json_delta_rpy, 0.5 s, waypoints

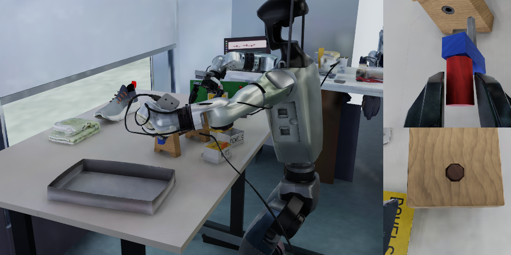R 328 -76 120, 10 64 -76, 99 -15 1, 86. L 307 248 126, 36 -73 -58, -89 -8 -45, 17. Camera -339 1240 549, 45 -83 -33, -88 -47 0

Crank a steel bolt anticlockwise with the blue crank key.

{"right": {"position": {"x": -2.3, "y": 16.3, "z": -24.3}, "rotation": {"roll": 0.1, "pitch": 0.6, "yaw": 1.1}, "grip": 0.99}, "left": {"rotation": {"roll": 0.0, "pitch": 0.1, "yaw": 0.0}, "grip": 0.00}}
